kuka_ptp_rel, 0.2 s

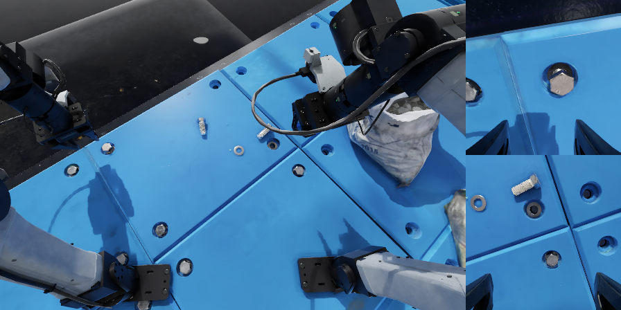R joints 14 85 82 -71 -2 -3, 299 -167 194, 25 11 -96, 30 -95 -3, 73. L joints 21 111 87 -68 1 -7, 331 375 77, -2 -2 -100, 47 -88 0, 47. Camera 67 13 566, 40 -3 -92, -4 -100 2

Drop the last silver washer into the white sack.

R: PTP_REL {A1 5.83, A2 7.41, A3 0.87, A4 2.78, A5 0.33, A6 1.18}
R: GRIP(63.5)
L: PTP_REL {A1 -0.03, A2 0.15, A3 0.13, A4 -0.08, A5 0.01, A6 -0.04}
L: GRIP(48.3)
